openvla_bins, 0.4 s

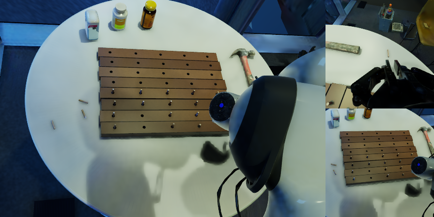R 318 73 964, 54 23 81, 30 85 -43, 18. Camera 850, 21 -48 -85

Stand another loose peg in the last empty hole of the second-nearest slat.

134 133 138 128 121 124 52
